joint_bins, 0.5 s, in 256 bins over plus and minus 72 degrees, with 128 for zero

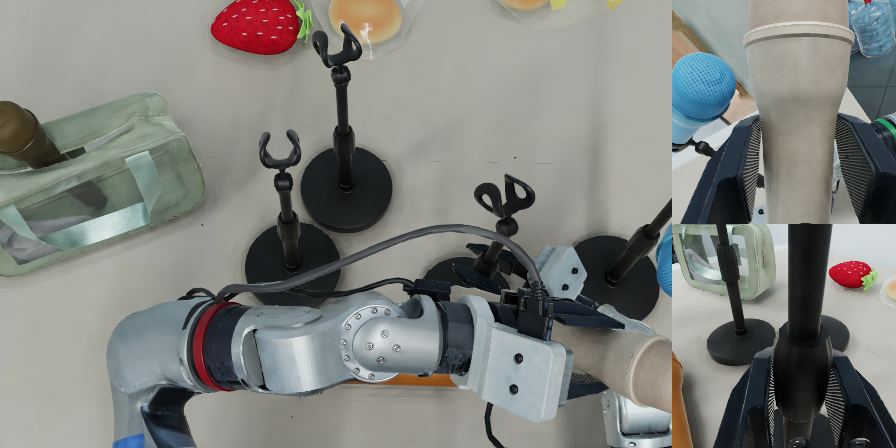R joints -27 -35 -1 -2 31 23 54, 350 -88 120, 52 85 -11, 85 -53 -4, 24. L joints -96 33 -37 -19 -67 43 -16, 207 -152 326, -1 -98 -22, -87 11 -48, 38. Camera 59 35 903, 38 2 -92, 5 -100 0

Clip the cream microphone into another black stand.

128 128 128 128 128 128 128 0 126 115 126 156 155 94 116 0
